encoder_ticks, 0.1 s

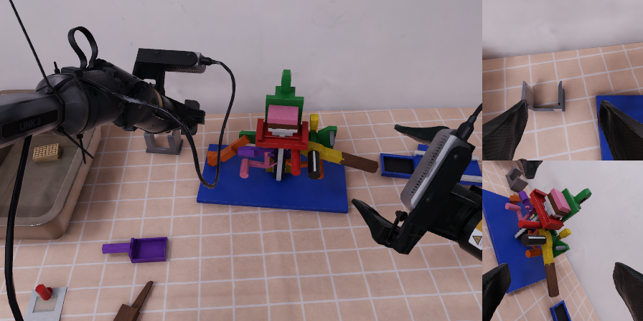R joints 14 86 -22 -21 -47 -40, 352 -155 161, 84 47 -27, 49 -46 75, 100. L joints -17 119 -86 17 21 -25, 529 149 98, 65 -8 -76, -13 -99 -1, 71. Camera 14 18 543, 68 2 -73, -1 -100 -3
2206,3031,1797,1805,1508,1592,100,1849,3404,1070,2237,2287,1764,71

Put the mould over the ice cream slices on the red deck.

2206,3031,1797,1805,1508,1592,100,1872,3412,1096,2206,2249,1805,71
